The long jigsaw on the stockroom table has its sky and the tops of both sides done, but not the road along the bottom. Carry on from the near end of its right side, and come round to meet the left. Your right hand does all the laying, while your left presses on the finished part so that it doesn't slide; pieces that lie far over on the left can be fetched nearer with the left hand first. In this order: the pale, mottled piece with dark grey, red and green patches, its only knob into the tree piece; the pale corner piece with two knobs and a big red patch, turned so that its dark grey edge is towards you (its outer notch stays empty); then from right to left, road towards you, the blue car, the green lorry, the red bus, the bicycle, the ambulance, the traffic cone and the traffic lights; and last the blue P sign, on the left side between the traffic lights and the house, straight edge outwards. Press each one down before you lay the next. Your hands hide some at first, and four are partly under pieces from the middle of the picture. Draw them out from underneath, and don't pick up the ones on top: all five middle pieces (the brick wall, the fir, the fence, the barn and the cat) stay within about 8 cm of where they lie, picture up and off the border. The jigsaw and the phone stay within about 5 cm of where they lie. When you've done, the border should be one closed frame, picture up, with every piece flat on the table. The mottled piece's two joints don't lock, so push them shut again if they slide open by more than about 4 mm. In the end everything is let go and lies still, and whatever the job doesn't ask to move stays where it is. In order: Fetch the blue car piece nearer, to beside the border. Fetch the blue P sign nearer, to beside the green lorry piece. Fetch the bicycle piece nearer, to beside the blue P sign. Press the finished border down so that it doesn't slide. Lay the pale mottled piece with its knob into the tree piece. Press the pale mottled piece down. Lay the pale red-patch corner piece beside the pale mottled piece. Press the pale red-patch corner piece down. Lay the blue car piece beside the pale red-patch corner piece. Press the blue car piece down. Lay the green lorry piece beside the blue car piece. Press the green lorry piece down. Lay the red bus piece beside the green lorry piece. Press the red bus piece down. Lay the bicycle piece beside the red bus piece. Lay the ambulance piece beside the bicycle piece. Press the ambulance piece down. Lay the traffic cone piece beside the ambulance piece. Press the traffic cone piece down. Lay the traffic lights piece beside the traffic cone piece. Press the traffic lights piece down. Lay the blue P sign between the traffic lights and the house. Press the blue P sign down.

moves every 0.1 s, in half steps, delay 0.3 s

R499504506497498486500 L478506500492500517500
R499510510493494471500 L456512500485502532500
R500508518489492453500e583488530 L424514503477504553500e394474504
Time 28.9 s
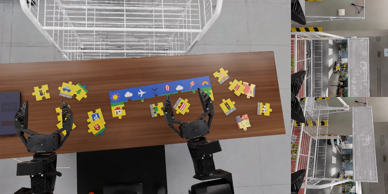C581 R545673284476502597597499524098e572655137 L441668276497496600600501503098e431656127

R502512522486492439500e593488543 L406520505468506565500e377466512
R496508520483484431492 L400516506463512576492
R500512520479482432492 L400520506460516578492
R506508520478478436489 L410522507459522576489
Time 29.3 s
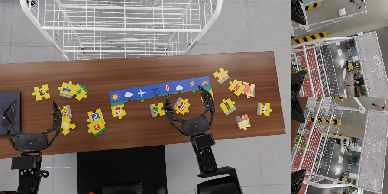C581 R546677285475513596595482527098e579654139 L433673277498507600598522500098e422654127

R508508515478474440492 L423522510459526570492
R515510511476472444492 L441524510458530562492
R521514508473472448495 L451524511457532556495
R529512505473472454493 L467526509459534550493
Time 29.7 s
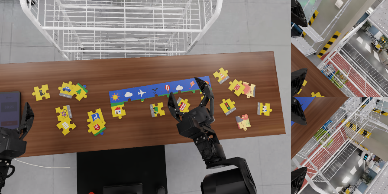C581 R548682289477544587567443547089e598650157 L412680278499539592566570471090e393642137

R532512501474472458495 L473526511458536546495
R544518496470474465493 L489530509458536538493
R550518493469476469495 L499530510459536532495
R555518489467480473493 L507526507464530524493
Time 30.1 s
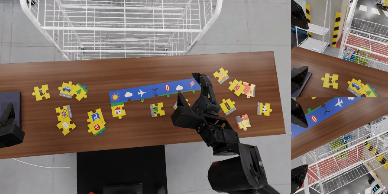C581 R552687289480569570534438570082e614639180 L403686279499565576525573437082e373624156

R535508492480490484495 L505512510478518518494
R537508492481490486500 L523524508470518517500e529640505
R550520475468486485494 L560530514462532518494e547738491
R572520475464488483495 L564548502447532515500e561786490
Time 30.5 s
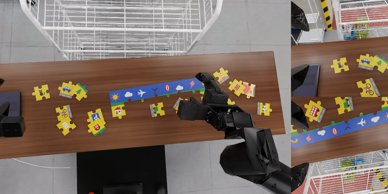C581 R561691286486585550510451587075e621625192 L403691280500583556496556417075e366602178

R575522468464492485493 L585548508439534514493e589802521
R579522464463496488495 L611554509433534511495e613810549
R577520462465500489494 L631556507432528507494e635808563
R573518465469502491495 L643558502434520501495e652794569
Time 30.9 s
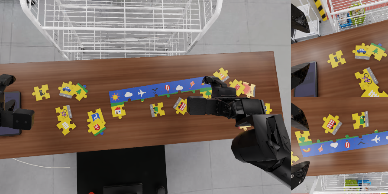C581 R571695280492596528498472596069e623618195 L410694282499591542480541411069e368600192

R557514468475504492495 L628554493439510496495e650758555
R546512475481506494500 L605556482445498493500e639708545
R523506490492502499500 L555552470457488494500e604646516
R508502499 L518538474475488494500e550568497
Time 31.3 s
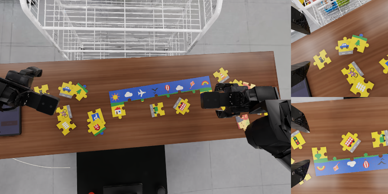C581 R585699272498600504496496600063e624615197 L427697287498598521460518410063e377617207

L495510494494494499500
hold
hold
hold
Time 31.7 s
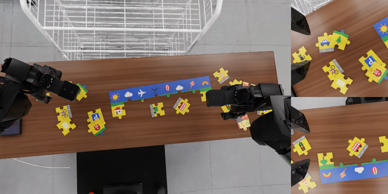C581 R589700269500600498497502600061e624614197 L437704284499600499463499407061e393640211

L504514502503496506500
L504528504503494512500
L512554501504490522500
L511568505507486529500e542508534
L518560500506490523500e536498537
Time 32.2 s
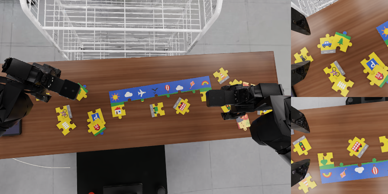C581 R589700269500600498497502600061e624614197 L437705285497600501465500406061e394641212

L505542506506494521500
L500526502503496512500
L502520496
L496510498e497490506
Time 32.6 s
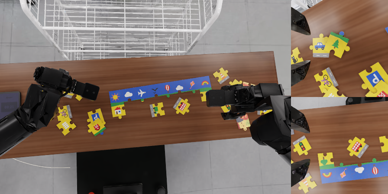C581 R589700269500600498497502600061e624614197 L440716286480598505473499404061e401643217

L498506498e495490507
L496500502
hold
hold
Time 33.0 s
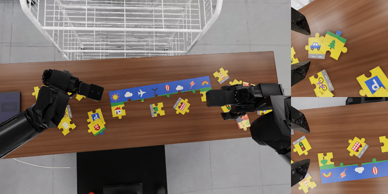C581 R589700269500600498497502600061e624614197 L440720286477597505475499403061e403643219

hold
L498506500
L498512498
L498510498
L500510496e497488508
L500510498e497486510
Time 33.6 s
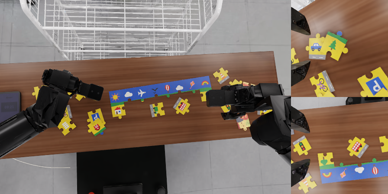C581 R589700269500600498497502600061e624614197 L440720286477597506474499403061e403642219

L496506500
L498506500
L498506500
L500504498
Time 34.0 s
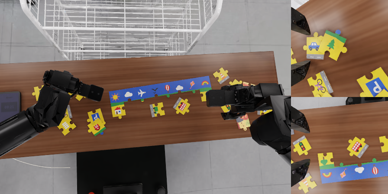C581 R589700269500600498497502600061e624614197 L440722286477597505474499403061e403641220

L502504498e497488510
L502504498e497484510
L500500500
hold
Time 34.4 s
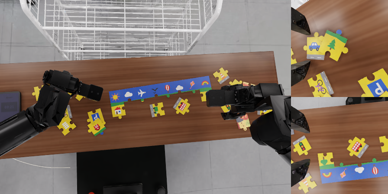C581 R589700269500600498497502600061e624614197 L439723286477597505475499403061e403641220

hold
hold
hold
hold
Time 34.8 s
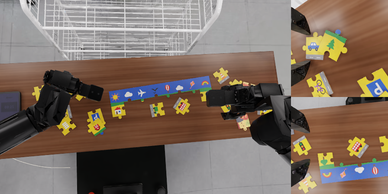C581 R589700269500600498497502600061e624614197 L440723286476597506474499403061e403640222

hold
hold
L502502500
L502504498
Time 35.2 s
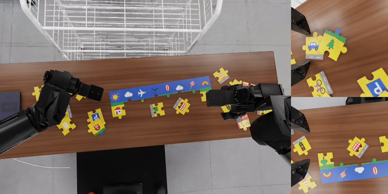C581 R589700269500600498497502600061e624614197 L440723286476597505474499403061e402639222

L504502498
hold
L502502498498500500495
L502500498498500500495e499486510
L504500500500500500491e499484512
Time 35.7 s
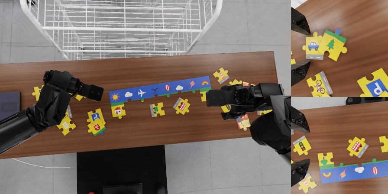C581 R589700269500600498497502600061e624614197 L440723286476597505475499403061e402639222

L502500498500502500492
L502502498500500500487
L500502498500500500490
L500498498500500500492
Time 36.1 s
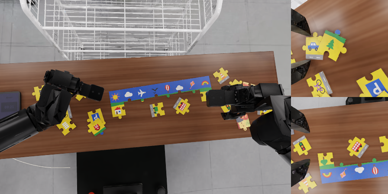C581 R589700269500600498497502600061e624614197 L440722286476597505475499403056e402638223

L502492498498500500492
L498488498498500500493e493478511
L494486503e491476511
L459488512
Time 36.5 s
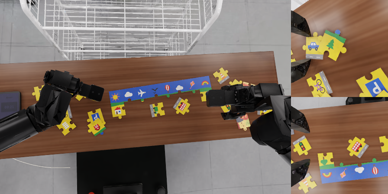C581 R589700269500600498497502600061e624614197 L440722286476597505475499403052e402637223

L431492513
L431494513
L453494513
L480496506
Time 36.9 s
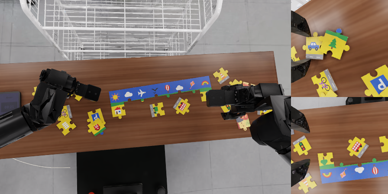C581 R589700269500600498497502600061e624614197 L435721286476597504474498404052e399634224

L490494505e494486505
L500496504e499488506
L500496504
hold
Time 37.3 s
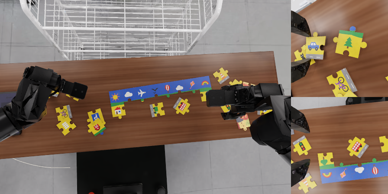C581 R589700269500600498497502600061e624614197 L427721287476597504474498403052e394632221

hold
hold
hold
hold
hold
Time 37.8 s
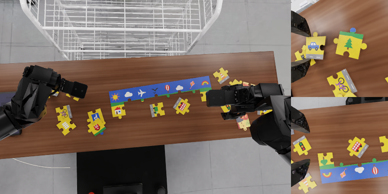C581 R589700269500600498497502600061e624614197 L427720287476597505475498403052e394630222

L522488504500510498490
L547476507500518498490
L584470514498534496490
L606474518498544496490
L625484522498552496490
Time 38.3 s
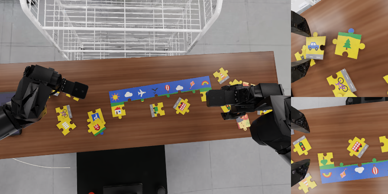C581 R589700269500600498497502600061e624614197 L430719288477597505471498404052e395630223

L631496525498556496490e562476554
L635500527500558498490e572472557
L630496529502558502490
L633500527502558502490
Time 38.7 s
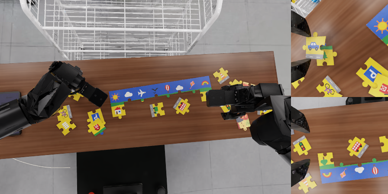C581 R589700269500600498497502600061e624614197 L453715291483598510441498419052e403628230

L632500529504556500490
L619510528504550502490
L607522526504546504490e605484524
L578528520504536504490
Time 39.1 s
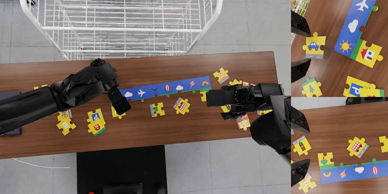C581 R589700269500600498497502600061e624614197 L482715296490598517413500451052e420624239

L552526519504524504490
L519522512502510504490
L506516503
L494514501
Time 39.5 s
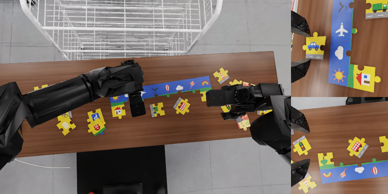C581 R589700269500600498497502600061e624614197 L503719300496597522402500479052e438622244

L498512498
L500508498
L500506498
L500504500498502500514e499514494
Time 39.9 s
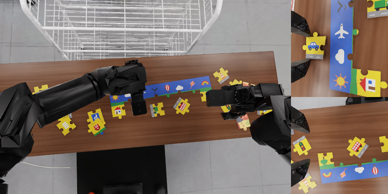C581 R589700269500600498497502600061e624614197 L504721302495597523402499482052e442623243

L500502498498502500508e499516494
L502502498498498498506
hold
hold
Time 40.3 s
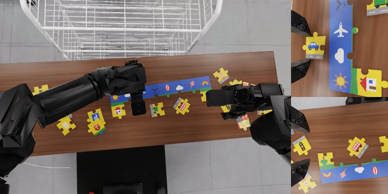C581 R589700269500600498497502600061e624614197 L504722302495597523401499483053e443624243

hold
hold
hold
hold
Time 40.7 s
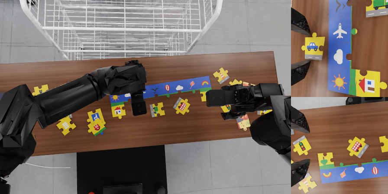C581 R589700269500600498497502600061e624614197 L504722301496597522402500482059e443625243

hold
hold
L500490500
L500482500
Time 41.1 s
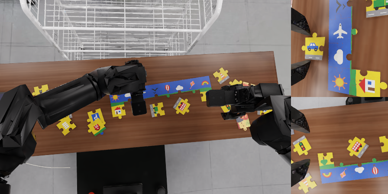C581 R589700269500600498497502600061e624614197 L504722301496597522402500482059e442625243

L491470487
L479464472500498498500
L463472449496494498500
L457478432494494497500
L446490417494494497500
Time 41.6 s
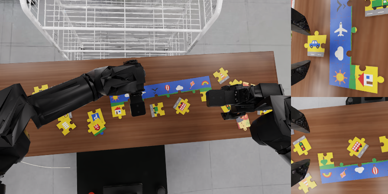C581 R589700269500600498497502600061e624614197 L502719300495597522402499481059e438624243

L437496408494492497500
L436500404492492497500
L436500404492492497500
L441500413494494497500
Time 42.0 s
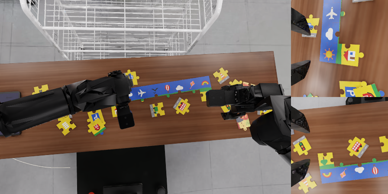C581 R589700269500600498497502600061e624614197 L490715287494598518403499475059e420624239

L446502419494494497500
L459512436494496499500e453492472
L469522451496498498500e470494481
L485520475
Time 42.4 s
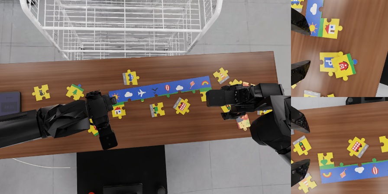C581 R589700269500600498497502600061e624614197 L476715270495599514405499469059e403626231

L495516490
L504508496
L504504498
hold
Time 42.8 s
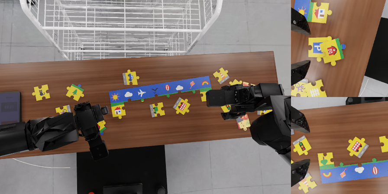C581 R589700269500600498497502600061e624614197 L470719262495599511405499467059e397625227

hold
hold
hold
hold
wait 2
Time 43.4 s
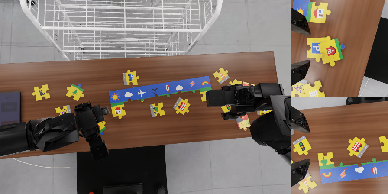C581 R589700269500600498497502600061e624614197 L471719262496599511405499467059e397626227

L500508498
L500516498
L500518498
L500516500
L500508500
hold
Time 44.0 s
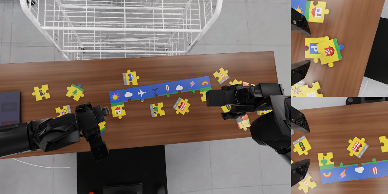C581 R589700269500600498497502600061e624614197 L471721262496599511405500468059e398626227

L500500500498500502494
L500498500498500502494
L500498500500500500490
L498498498500500500492
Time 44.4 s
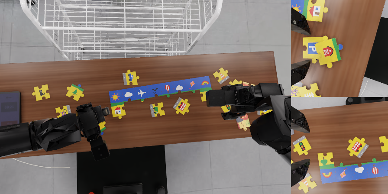C581 R589700269500600498497502600060e624614197 L471723262495599511405499467059e398627227

L496500498500500500488
L498500498500500500490
L498496500500500500492
L498490500500500500493
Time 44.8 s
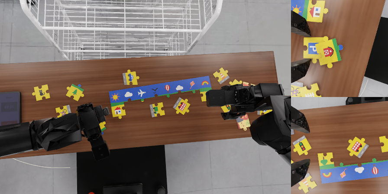C581 R589700269500600498497502600060e624614197 L471722262495599511405499468051e398627227

L498486502500500500493
L501484506
L500488540
L497492571
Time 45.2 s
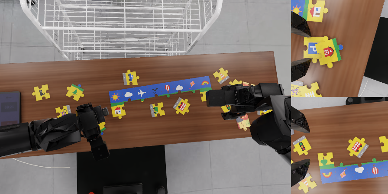C581 R589700269500600498497502600060e624614197 L471722261495599511405499468050e398627227

L497492575
L498494557
L501496528
L499496512e507488509
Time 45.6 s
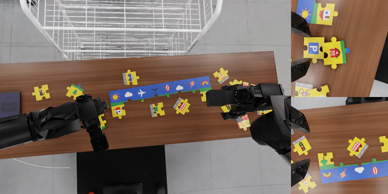C581 R589700269500600498497502600060e624614197 L471720269495599511405499468050e400625230

L502496502e503490506
hold
hold
hold
